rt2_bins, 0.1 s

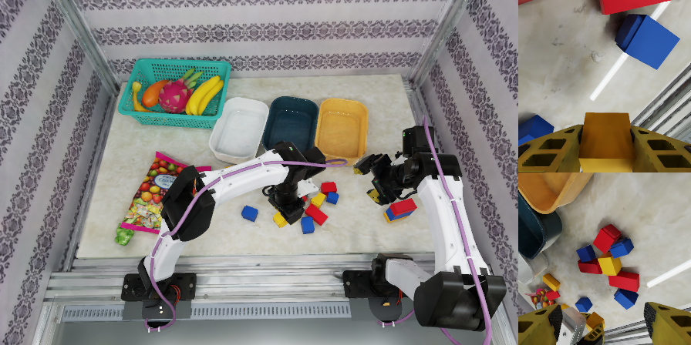R 227 -255 175, 34 39 -86, -68 -53 -51, 61. L 175 -49 84, -18 -3 -98, -80 -58 17, 31. Camera -164 10 939, 49 1 -87, -1 -100 -2

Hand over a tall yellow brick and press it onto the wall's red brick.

0 130 137 131 133 120 136 85 135 125 130 128 138 157 255
